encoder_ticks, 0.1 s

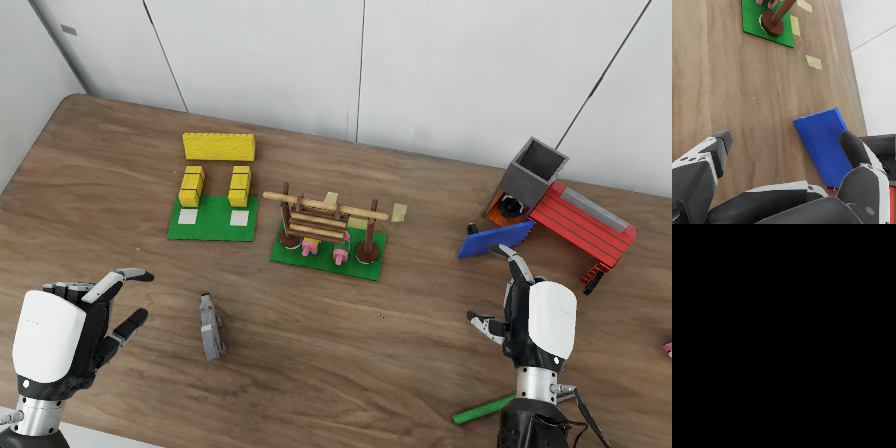R joints -3 -10 -1 -7 -49 5 7, 482 -196 76, 52 54 -66, 82 -10 56, 90, tips -15 96 180, -13 212 171, -12 129 110, -34 125 105, -51 127 109. L joints 24 21 4 -42 55 4 2, 327 247 165, 64 -48 -60, 64 -11 76, 43, tips 55 124 171, 51 189 164, 41 132 105, 62 129 97, 78 128 96. Camera 169 -42 764, 46 10 -88, 22 -98 0
2012,1937,2041,1965,1488,2103,2125,90,-15,96,180,-13,212,171,-12,129,110,-34,125,105,-51,127,109,2321,2292,2093,1573,2678,2089,2068,43,55,124,171,51,189,164,41,132,105,62,129,97,78,128,96

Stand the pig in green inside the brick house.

2017,1914,2078,1955,1412,2078,2102,95,-15,97,180,-12,211,172,-12,129,110,-34,125,105,-51,127,109,2321,2292,2093,1573,2678,2089,2068,49,55,124,171,51,188,164,41,132,105,62,129,97,78,128,96
